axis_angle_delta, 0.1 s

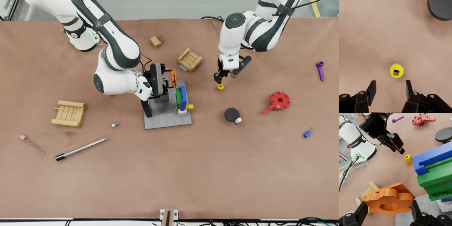R 380 22 183, -39 72 -57, 87 8 -49, 74. L 326 293 93, 10 11 -99, 73 -69 -1, 54. Camera 827 30 932, -34 -2 -94, 0 100 -2

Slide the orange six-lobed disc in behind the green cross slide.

right position: 1.7 0.3 -1.2; rotation: 0.28 0.67 0.68 1.4; gripper: 3.4
left position: 1.2 -0.2 -0.9; rotation: 0.36 -0.88 -0.29 1.7; gripper: 5.3
